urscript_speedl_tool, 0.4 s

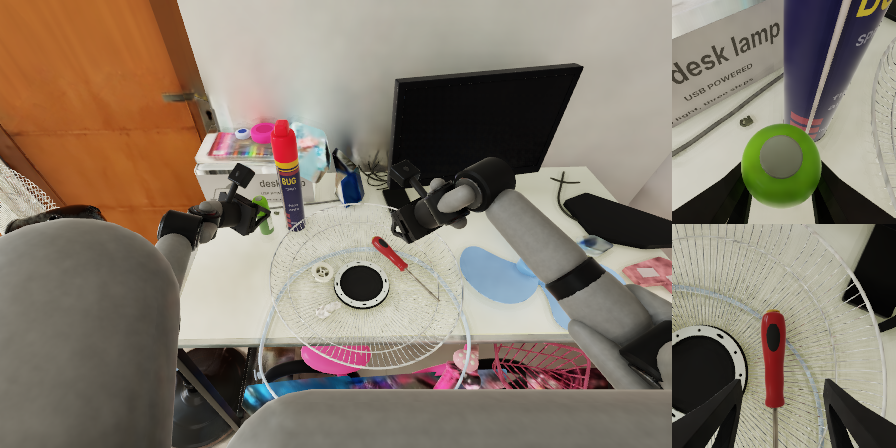R 132 506 483, -31 83 46, 83 -1 56, 51. L -194 547 579, 50 56 66, 80 0 -60, 35. Base. Camera 645, -2 72 70, 100 3 0

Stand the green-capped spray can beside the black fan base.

speedl(in_tool([0.000, 0.000, 0.000, 0.00, 0.00, 0.00]), a=5) # right
rq_move(105) # right
speedl(in_tool([-0.058, 0.066, -0.174, 0.03, 0.03, 0.01]), a=5) # left
rq_move(255) # left
set_base([0.000, 0.000, 0.000])
